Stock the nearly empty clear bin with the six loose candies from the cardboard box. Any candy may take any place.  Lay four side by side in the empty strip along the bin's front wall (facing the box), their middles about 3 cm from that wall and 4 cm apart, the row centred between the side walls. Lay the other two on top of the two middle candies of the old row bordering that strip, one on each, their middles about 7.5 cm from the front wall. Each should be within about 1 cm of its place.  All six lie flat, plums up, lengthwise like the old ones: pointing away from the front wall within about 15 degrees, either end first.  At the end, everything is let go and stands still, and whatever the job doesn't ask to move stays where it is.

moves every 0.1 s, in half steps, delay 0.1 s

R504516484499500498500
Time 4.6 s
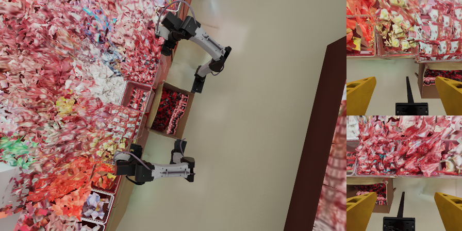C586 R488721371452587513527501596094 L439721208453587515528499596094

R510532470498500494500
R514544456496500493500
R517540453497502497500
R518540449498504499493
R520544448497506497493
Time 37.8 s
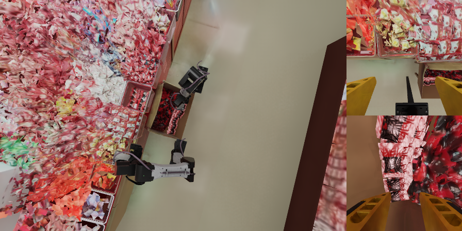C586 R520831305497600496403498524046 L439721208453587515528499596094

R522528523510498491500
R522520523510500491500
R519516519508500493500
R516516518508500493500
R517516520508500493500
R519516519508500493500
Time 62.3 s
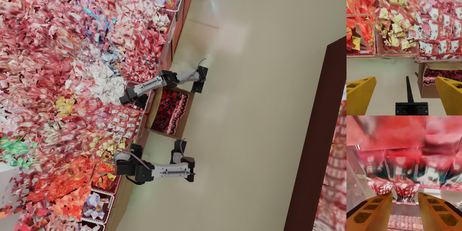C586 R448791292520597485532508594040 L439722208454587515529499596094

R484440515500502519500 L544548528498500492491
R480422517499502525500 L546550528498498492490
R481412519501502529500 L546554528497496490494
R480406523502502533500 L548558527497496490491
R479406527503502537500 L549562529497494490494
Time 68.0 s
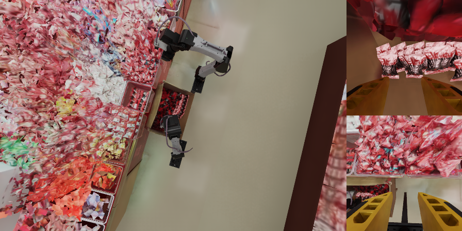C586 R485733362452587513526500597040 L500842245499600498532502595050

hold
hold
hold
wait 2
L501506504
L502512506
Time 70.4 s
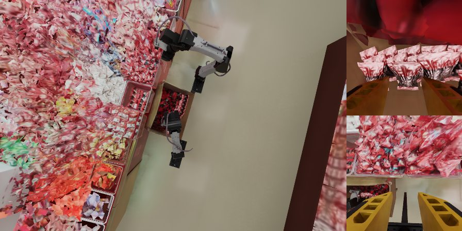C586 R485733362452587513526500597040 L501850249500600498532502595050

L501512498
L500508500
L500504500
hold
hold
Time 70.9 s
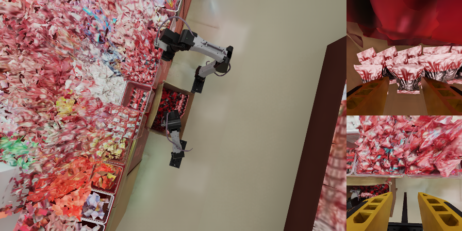C586 R485733362452587513526500597040 L501852249500600498532502595050

L500502500500502500495
L500502500500502500495
L499502498500502500495
L501502496498502501495
L501502496498502501495
L501502496498502501495
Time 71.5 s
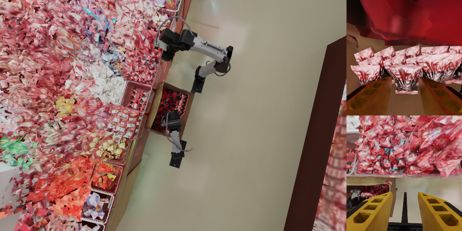C586 R485733362452587513526500597040 L501852249500600499532501595042

L500500494498502501495
L500500494498502501495
L500500492498500501495
L500500494498500501495
L500500494498500501495
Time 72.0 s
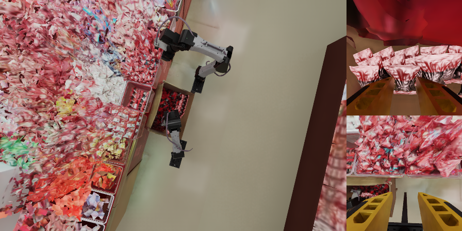C586 R485733362452587513526500597040 L502852249500600499533501594033

L498500494498500501495
L499498496500500500495
L498498499500500500495
L498498501500500500508
hold
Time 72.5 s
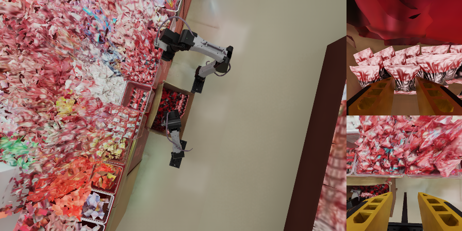C586 R485733362452587513526500597040 L502852249501600499534501594030

L497498503
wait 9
L499474502501496502500
L499450502503494503500
L495424510506494505500
L492412515507492508500
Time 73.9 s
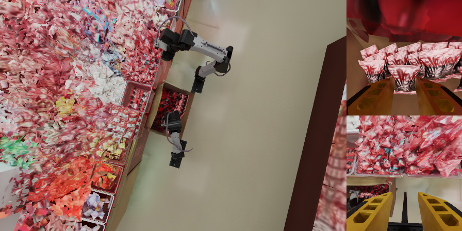C586 R485733362452587513526500597040 L502848248501600498534502594031

L491404517509490510500
L489398518509490510500
L489392520510494512500
L489388526512496513500
L490384528515498514500
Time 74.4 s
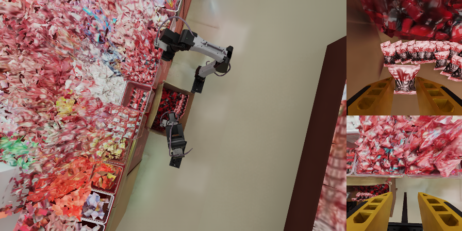C586 R485733362452587513526500597040 L500827249496600499530502595031

L487380533515500516500
L481374548520502517500
L478368557522502518500
L471366563522504518500
L468368566520508519500
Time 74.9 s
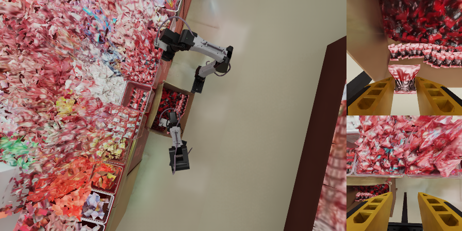C586 R485733362452587513526500597040 L498805250489599503530500595031

L460370573520510519500
L452370575520512519500
L443372580521516521500
L435376583521518521500
L432380584519520519500
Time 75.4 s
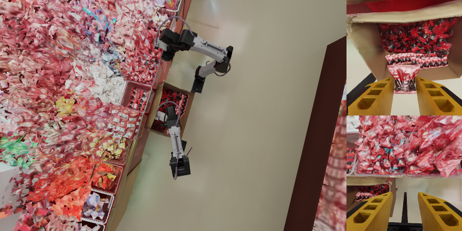C586 R485733362452587513526500597040 L491777264480597515537494593031

L430388584514520519500
L423404584510518518500
L419412584509516516500
L418430573509510514500
L423446563508504512500
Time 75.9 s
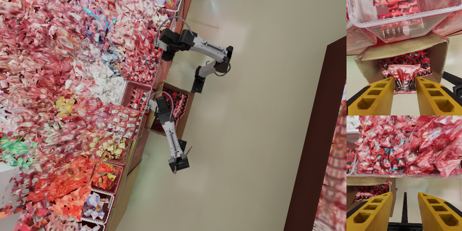C586 R485733362452587513526500597040 L478758279473593526546489588031

L430460553505500509500
L429472549504494507500
L430478545504492507500
L436484536504490505500
L450486528501492504500
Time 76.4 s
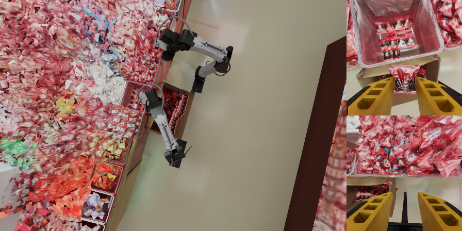C586 R485733362452587513526500597040 L462750290468590529545488588031

L457488524501492504500
L461490522504492505500
L462492520504492505500
L464492518503492503500
L466490519503492503500
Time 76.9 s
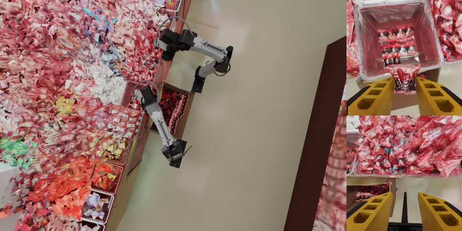C586 R485733362452587513526500597040 L456750294466590528542488590031

L469492516503492503500
L471494515503492503500
L471494515503492503500
L474494512503492503500
L480494508501492502500
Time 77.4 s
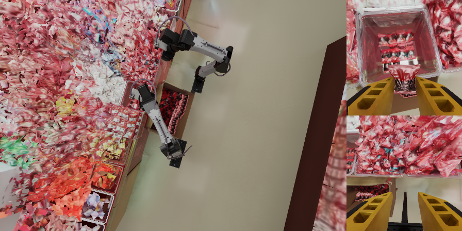C586 R485733362452587513526500597040 L452749296465589528540488591031

L483494507501494502500
L484494509503494503500
L485494507503494503500
L485496507502494501500
L487496506502496501500
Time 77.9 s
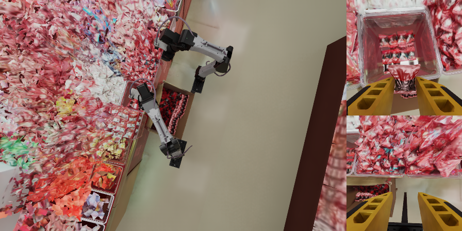C586 R485733362452587513526500597040 L451749296464589527539488592031

L493498504
hold
hold
hold
hold
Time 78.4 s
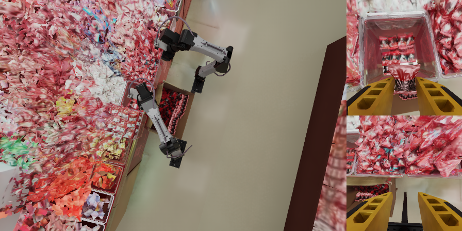C586 R485733362452587513526500597040 L450749297463589527537488592031

hold
L482520510504502486500
L462542518506504473500
L467542514506504473500
L484554515506510465500
L496554522510514457500
L506564525514514452500
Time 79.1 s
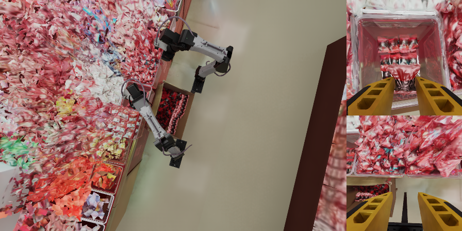C586 R485733362452587513526500597040 L441756298474593527532482593031

L513576521513514448500
L532574524517514447500
L543566531521514445500
L552556532523510451500
L554556532521508454500
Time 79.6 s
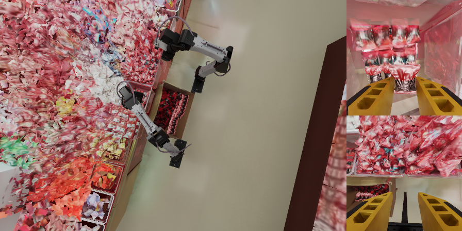C586 R485733362452587513526500597040 L441771301502594534526466590031

L557556522514508458500
L556558518509506462500
L550554514507502469500
L550550512506502473500
L552546511505502475500
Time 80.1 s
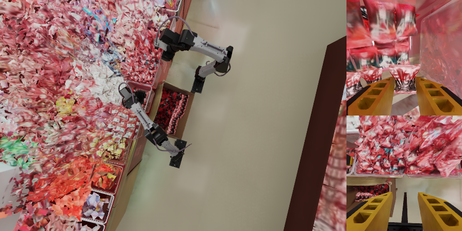C586 R485733362452587513526500597040 L445779306517589542522455587031

L549544510501502477500
L546536507500504479500
L546534507500504481500
L547530509502506485500
L547532509500506485500
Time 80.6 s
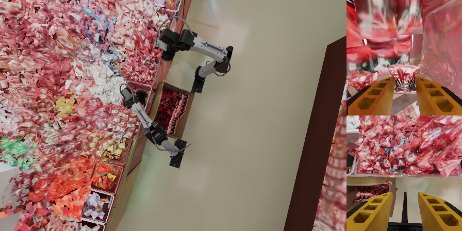C586 R485733362452587513526500597040 L447784308521587544517452586031

L545528505500506485500
L543530504500506485500
L543530504500504485500
L544530505500504485500
L545528503498506486500
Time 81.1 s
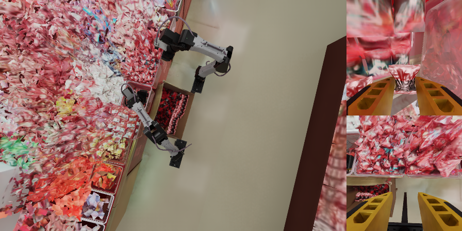C586 R485733362452587513526500597040 L449787309522586545516451586031

L542524502498506486500
L538520501498506486500
L535518500500506487500
L535516500500506487500
L535514500500506487500
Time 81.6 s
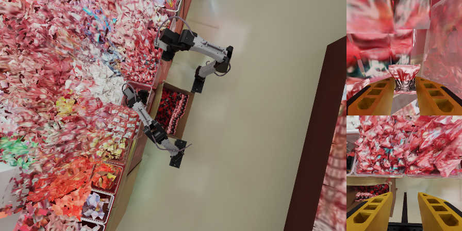C586 R485733362452587513526500597040 L450788309524586544516451586031

L530510501500506492500
L521506500500504494500
L510506499
L503504497
hold
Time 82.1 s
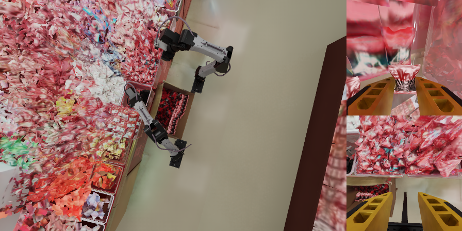C586 R485733362452587513526500597040 L455789310529585544515450585031

hold
hold
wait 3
L497500497500500500514
L495498497500500500507
L495498497
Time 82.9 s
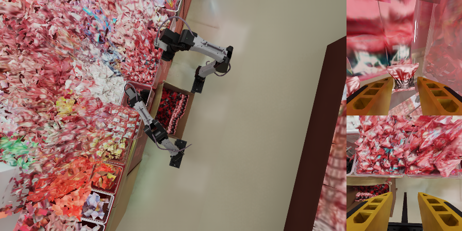C586 R485733362452587513526500597040 L455790309530585544515450586039

L498498499
hold
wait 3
L495484497
L493470496
L479456494502500506500
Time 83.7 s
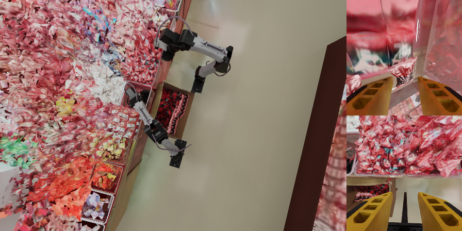C586 R485733362452587513526500597040 L456790308531585542515452586038

L466444498505500511500
L455438491507498517500
L446432487506498521500
L440416483502500533500
L435398485501502544500
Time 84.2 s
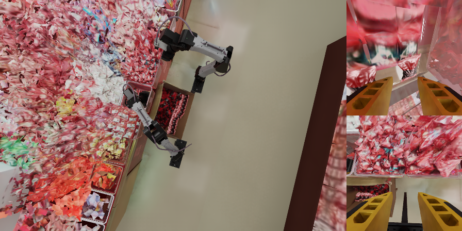C586 R485733362452587513526500597040 L453787305531587539516455588038

L435382486498502555507
L436368484497500564507
L447358485498498568505
L460354485498496570500
L486356488498496570500
